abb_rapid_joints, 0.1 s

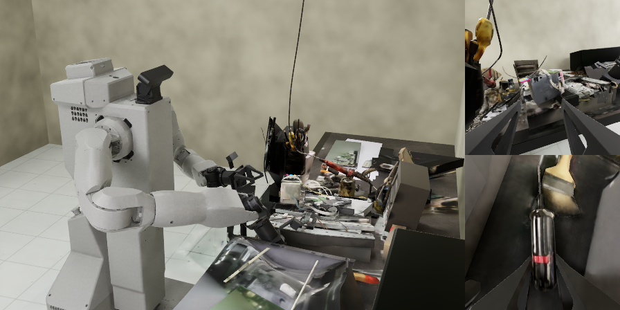R joints -83 -54 95 100 -106 -43 -40, 696 -211 22, 59 4 -81, 34 -92 20, 33. L joints -13 46 -23 -139 21 5 -36, 456 156 127, 96 -18 22, -16 -98 -11, 63. Torso joints -555. Base. Camera 1118 -1645 920, -37 87 -34, 92 39 0
T_ROB_R: MoveAbsJ [-82.9,-53.9,94.7,100.4,-105.8,-43.0,-40.5], vmax, fine, tool0;
T_ROB_R: g_MoveTo 33.1;
T_ROB_L: MoveAbsJ [-13.2,46.0,-23.4,-139.4,21.2,5.1,-36.0], vmax, fine, tool0;
T_ROB_L: g_MoveTo 63.2;
Set_torso [-555.0];
Set_base [0.0,0.0,0.0];

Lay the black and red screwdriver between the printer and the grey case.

T_ROB_R: MoveAbsJ [-82.9,-53.8,94.6,100.3,-105.7,-42.9,-40.4], vmax, fine, tool0;
T_ROB_R: g_MoveTo 0.0;
T_ROB_L: g_MoveTo 64.4;
